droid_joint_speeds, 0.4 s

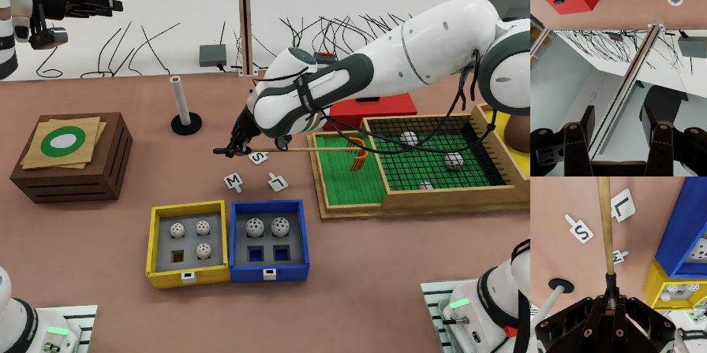R joints 24 33 29 -108 17 160 121, 444 67 144, 1 51 -86, -100 2 0, 17. L joints -2 -12 -8 -125 -78 143 -117, 615 310 473, 57 -68 -45, 51 73 -46, 50. Camera -195 7 869, 60 -4 -80, -7 -100 0

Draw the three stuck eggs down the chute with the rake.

[0.04, 0.14, -0.02, 0.02, -0.01, 0.11, -0.03, 1.00, 0.00, 0.00, 0.00, 0.00, 0.00, 0.00, -0.01, 0.43]
